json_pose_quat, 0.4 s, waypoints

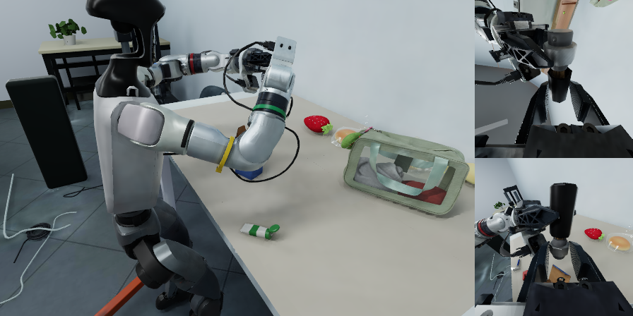R 364 5 293, 45 88 -18, 85 -48 -22, 30. L 380 15 334, 36 -91 18, 90 30 -32, 30. Camera -60 -638 483, 38 77 -50, 90 -45 0
{"right": {"position": [0.364, 0.005, 0.293], "rotation": [0.395, -0.694, -0.325, -0.506], "gripper": 0.030}, "left": {"position": [0.380, 0.015, 0.334], "rotation": [0.555, 0.269, 0.583, -0.529], "gripper": 0.030}}

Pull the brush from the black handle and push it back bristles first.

{"right": {"position": [0.369, 0.007, 0.309], "rotation": [0.398, -0.695, -0.326, -0.503], "gripper": 0.000}, "left": {"position": [0.380, 0.016, 0.333], "rotation": [0.555, 0.268, 0.584, -0.529], "gripper": 0.000}}
